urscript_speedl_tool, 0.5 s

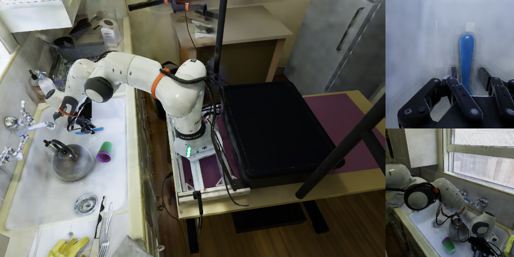R -627 1044 890, 25 96 13, 25 7 -97, 43. Camera 1058, 0 76 65, 100 0 0

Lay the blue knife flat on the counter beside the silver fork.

speedl(in_tool([-0.002, 0.000, 0.004, 0.00, -0.01, 0.00]), a=5)
rq_move(253)
